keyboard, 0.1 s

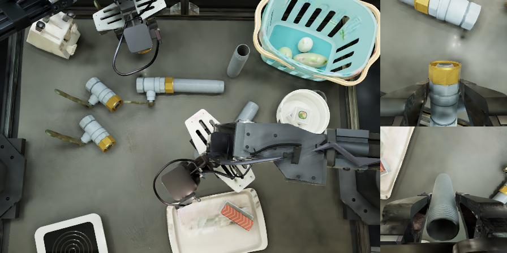R 48 605 39, -17 99 0, -60 -10 79, 33. L -107 675 317, 8 98 -18, -94 1 -35, 37. Camera 734, 2 99 15, 100 -2 0

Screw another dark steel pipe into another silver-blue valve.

R> d2 r12 w9 i1 q2 j3 x33 L> r12 s9 q4 l1 x37
